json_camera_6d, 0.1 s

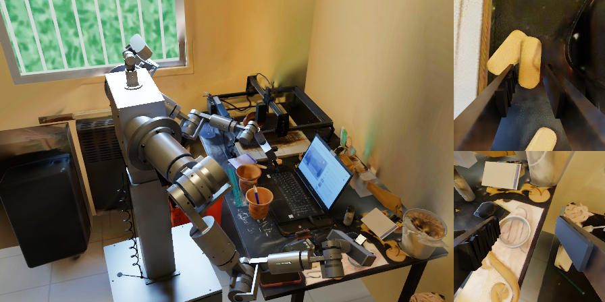R 540 390 1582, 63 24 74, 60 45 -66, 60. L 272 62 2281, 46 65 60, 28 54 -79, 28. Camera 1356, 0 -83 -56
{"right": {"position": [0.540, 0.390, 1.582], "rotation": [0.493, -0.859, -0.141, 0.600, 0.453, -0.659], "gripper": 0.060}, "left": {"position": [0.272, 0.062, 2.281], "rotation": [0.847, -0.528, -0.066, 0.276, 0.541, -0.794], "gripper": 0.028}}

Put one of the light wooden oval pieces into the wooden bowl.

{"right": {"position": [0.540, 0.388, 1.579], "rotation": [0.493, -0.858, -0.142, 0.598, 0.453, -0.661], "gripper": 0.060}, "left": {"position": [0.271, 0.063, 2.281], "rotation": [0.847, -0.528, -0.065, 0.276, 0.541, -0.794], "gripper": 0.028}}
